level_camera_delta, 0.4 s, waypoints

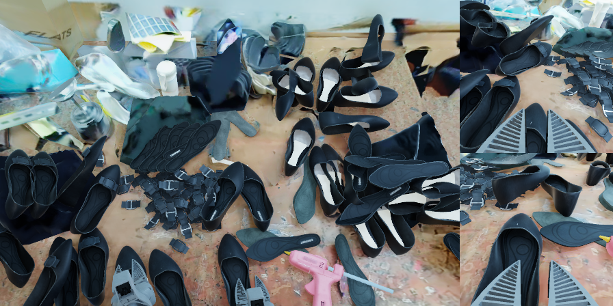R 61 1239 256, -10 68 73, 99 -2 16, 40. L -275 1148 278, -32 64 70, 91 1 41, 30. Camera 1277, 0 87 49, 100 -1 0

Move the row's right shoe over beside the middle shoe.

R499507512500501499460 L500500500500500500501
